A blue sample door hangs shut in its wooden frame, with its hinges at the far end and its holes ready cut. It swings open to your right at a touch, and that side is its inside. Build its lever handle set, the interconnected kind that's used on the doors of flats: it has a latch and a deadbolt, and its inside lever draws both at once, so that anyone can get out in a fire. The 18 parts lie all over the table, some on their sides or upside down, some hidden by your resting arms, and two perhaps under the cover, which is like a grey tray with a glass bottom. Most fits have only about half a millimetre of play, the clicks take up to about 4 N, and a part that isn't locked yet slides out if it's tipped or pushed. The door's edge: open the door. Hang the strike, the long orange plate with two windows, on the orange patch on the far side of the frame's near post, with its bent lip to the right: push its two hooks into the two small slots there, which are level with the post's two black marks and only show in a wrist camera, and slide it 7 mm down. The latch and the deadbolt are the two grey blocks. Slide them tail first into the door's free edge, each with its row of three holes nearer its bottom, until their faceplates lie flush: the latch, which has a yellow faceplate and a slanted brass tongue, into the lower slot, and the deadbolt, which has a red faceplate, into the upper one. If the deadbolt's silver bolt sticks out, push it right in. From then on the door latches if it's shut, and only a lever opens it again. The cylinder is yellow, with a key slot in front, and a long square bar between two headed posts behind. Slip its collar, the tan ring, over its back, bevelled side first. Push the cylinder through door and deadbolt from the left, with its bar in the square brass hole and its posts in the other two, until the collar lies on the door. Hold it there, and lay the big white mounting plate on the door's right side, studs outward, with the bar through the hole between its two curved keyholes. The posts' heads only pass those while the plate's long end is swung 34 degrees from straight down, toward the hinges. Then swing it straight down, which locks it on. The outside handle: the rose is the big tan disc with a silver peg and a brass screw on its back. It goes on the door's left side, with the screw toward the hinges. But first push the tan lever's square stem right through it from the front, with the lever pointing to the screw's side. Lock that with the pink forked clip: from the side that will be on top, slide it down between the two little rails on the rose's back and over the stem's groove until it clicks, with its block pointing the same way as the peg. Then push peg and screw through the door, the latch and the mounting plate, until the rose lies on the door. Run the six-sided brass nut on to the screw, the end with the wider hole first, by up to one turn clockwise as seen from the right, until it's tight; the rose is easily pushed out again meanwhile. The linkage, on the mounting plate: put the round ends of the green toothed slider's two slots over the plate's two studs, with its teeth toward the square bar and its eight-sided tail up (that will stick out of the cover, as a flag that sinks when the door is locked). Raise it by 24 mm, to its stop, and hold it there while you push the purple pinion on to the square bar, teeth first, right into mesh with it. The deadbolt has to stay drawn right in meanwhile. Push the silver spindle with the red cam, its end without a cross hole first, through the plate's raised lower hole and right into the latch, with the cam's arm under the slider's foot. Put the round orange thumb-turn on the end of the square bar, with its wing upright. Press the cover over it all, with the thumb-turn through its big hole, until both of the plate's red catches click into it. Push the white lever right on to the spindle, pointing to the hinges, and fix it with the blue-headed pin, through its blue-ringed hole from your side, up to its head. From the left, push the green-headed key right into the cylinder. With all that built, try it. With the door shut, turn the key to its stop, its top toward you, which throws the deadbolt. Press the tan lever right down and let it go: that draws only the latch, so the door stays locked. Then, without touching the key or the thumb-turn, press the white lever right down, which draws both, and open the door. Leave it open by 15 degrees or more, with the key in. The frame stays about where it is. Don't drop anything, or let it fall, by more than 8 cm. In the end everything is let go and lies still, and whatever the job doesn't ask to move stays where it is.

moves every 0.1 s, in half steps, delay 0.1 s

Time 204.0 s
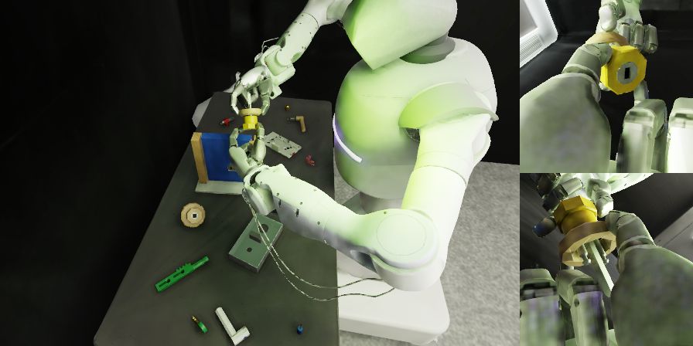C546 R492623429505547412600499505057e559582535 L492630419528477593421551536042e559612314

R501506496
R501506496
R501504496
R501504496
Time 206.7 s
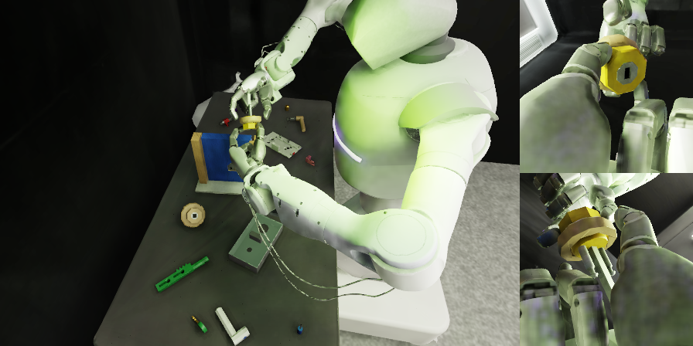C546 R492626427505547412600499506073e557583534 L492630419528477593421551536042e559612314

R499494510
R501494513
R501494513
R499494510
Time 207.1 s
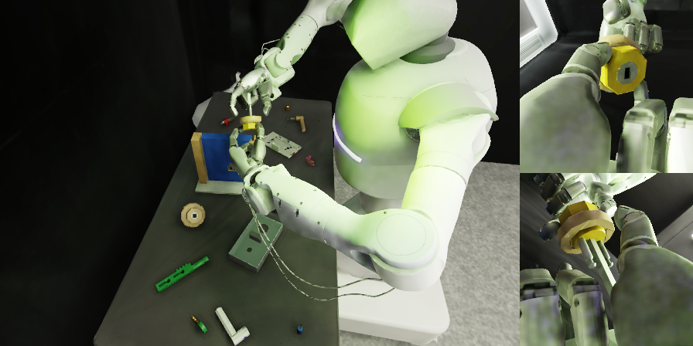C546 R492625429505547412600499506073e559583535 L492630419528477593421551536042e559612314

R499494510
R499496510
R500496508
R500496506
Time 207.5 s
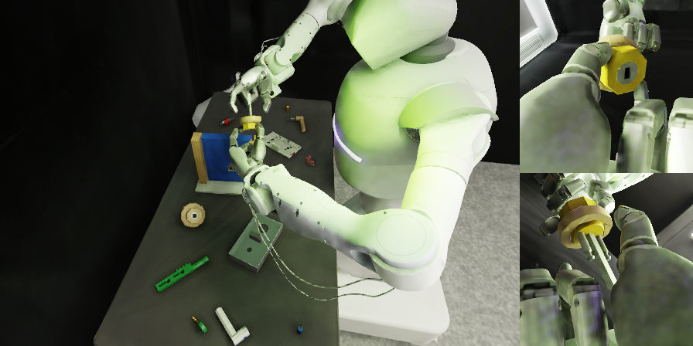C546 R492624432505547412600499506073e560583537 L492630419528477593421551536042e559612314

R500496506
R500496506
R500496506
R500496506
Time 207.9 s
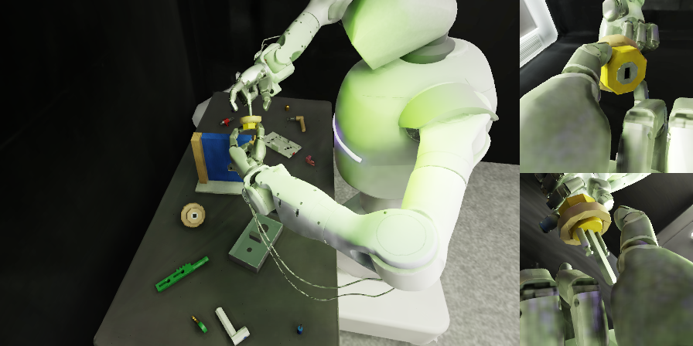C546 R492623433505547412600499506073e561582537 L492630419528477593421551536042e559612314

R500496506
R500496508
R500498508
R498498506
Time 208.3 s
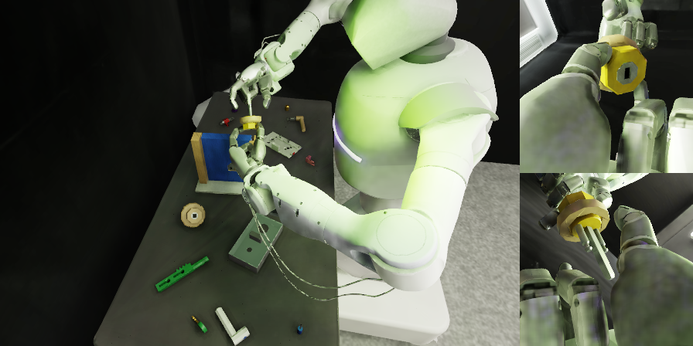C546 R492622434505547412600499506073e562582538 L492630419528477593422551536042e559612314

R498496506
R500496506
hold
hold
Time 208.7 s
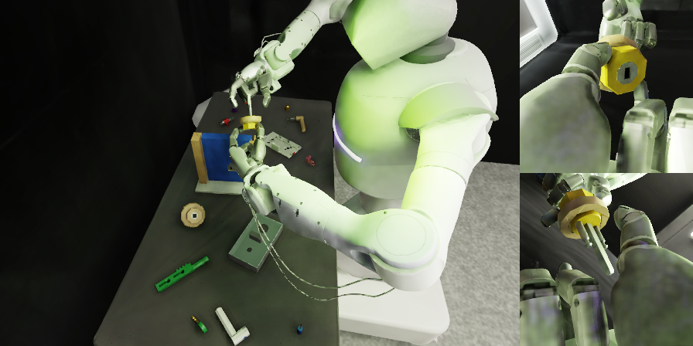C546 R492622436505547412600500506073e563582539 L492630419528477593422551536042e559612314

hold
hold
R499494510500500500486 L499500498497498503490
R499488520502500501486 L499498498496496507490
R500486525501500502494 L499498498496496509490
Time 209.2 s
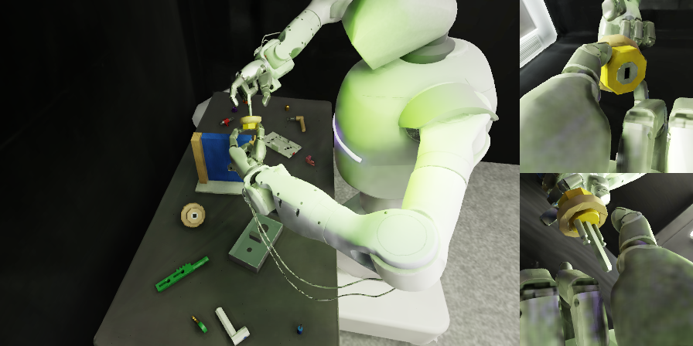C546 R492621437506547412600500506064e564582539 L492630418527478594420550535042e559612314

R499490520 L499498498496498507490
R505492520506496510500 L495496497492494514490
R508490523513492520500 L493496494488490522490
R506492516509496515500 L497496495492494514490
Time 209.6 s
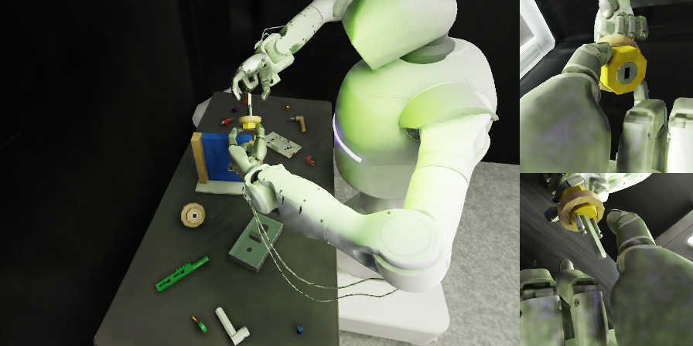C546 R492619441505549413600503507060e568582541 L492630418526484595416545530042e560612313

R506492516509496515500 L497496497492494516490
R509490521513492522500 L495496497490490522490
R508490519511494520500 L495496495491490518490
R509492519512494518500 L495498495489492520490
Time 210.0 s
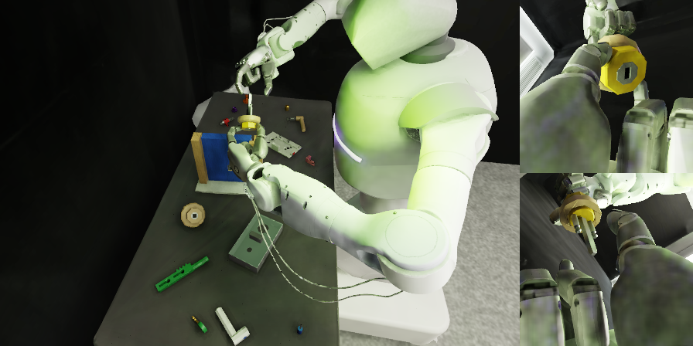C546 R494617445501558418597518514060e572581543 L491629417521495598408533521042e561610312

R511490521513492522500 L493500494488490524490
R508490519511494520500 L493500494491492518490
R509492519512494518500 L493502494491492518490
R511490521515492523500 L493506494488490524490
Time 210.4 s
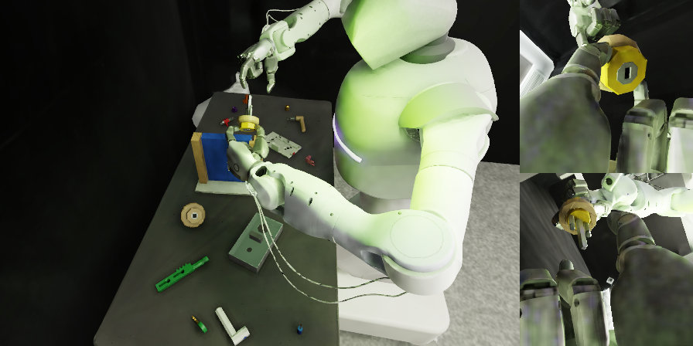C546 R497615449496565424593530521060e576581545 L490629416515505599403521513042e563609311

R508492519511494520500 L495506495489492520490
R509492519511492520500 L493508494490492520490
R513492522517490523500 L490512491487490526490
R509494515510494517500 L493510494489494518490
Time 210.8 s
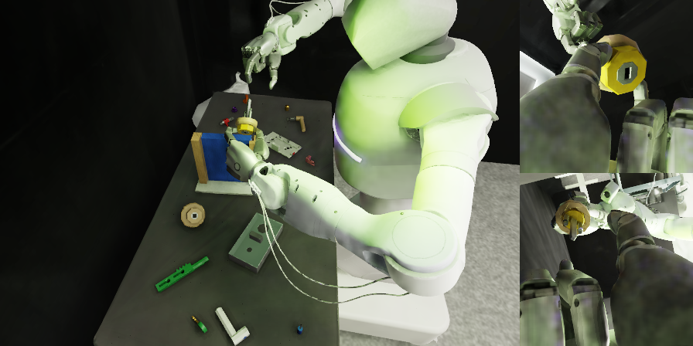C546 R499614454490571431586542530060e581581547 L488630415506516599400505506042e563609311

R507494514512494518500 L491512494489494520490
R511496520518490525500 L488518491487490527490
R512496518518490525500 L488522491487490527490
R510498515519492524500 L490524491485490525490
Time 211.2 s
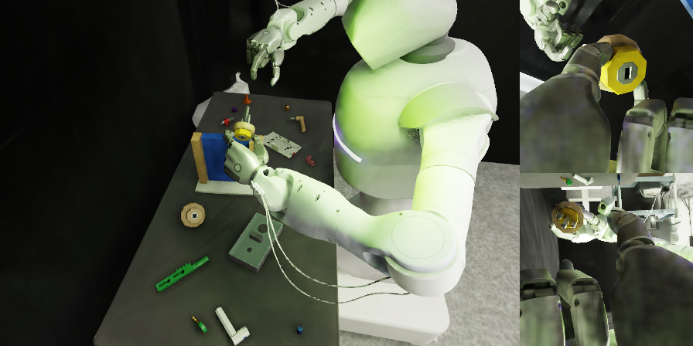C546 R501613457482577438576551541060e584582548 L486634413497525597401488500042e563609311

R508498510512494516500 L493518494489492518490
R506500508510494515500 L491518494491494518490
R509504506516492519500 L489522493490494522490
R509502506514492516500 L491522494490494520490
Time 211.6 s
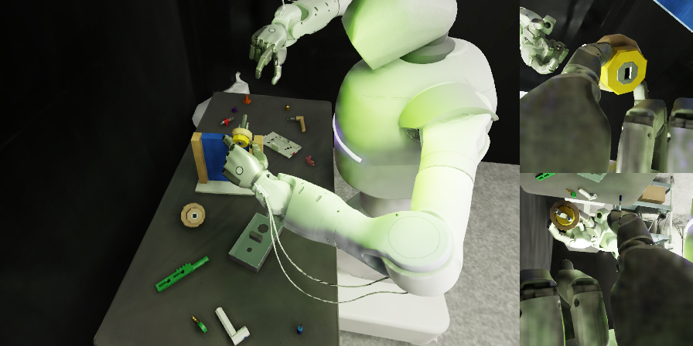C546 R503613459474580446566556551060e587583549 L484638411487532594404472496042e563610311

R507504506513492514500 L491524494491494518490
R507506504513494514500 L491526494489494518490
R508504502514494516500 L491526494489494518490
R506502502511494511500 L493518494494496513490
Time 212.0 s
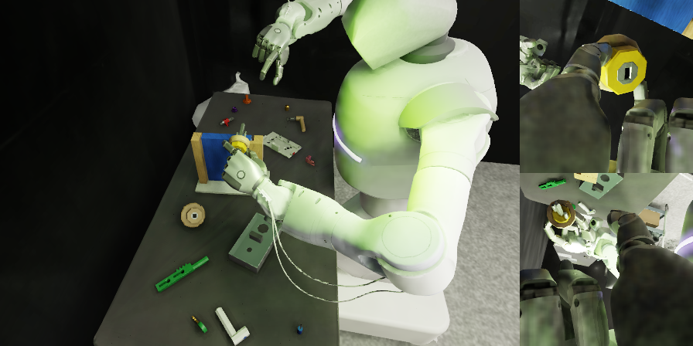C546 R504614460469582452557557559060e589583549 L483643410479537591408460495042e562611312

R504504501508496508500 L493520496495496511490
R504506501510496511500 L493524496493496513490
R504506499510496511500 L493526496493496513490
R504506499510494511500 L491526494494496515490
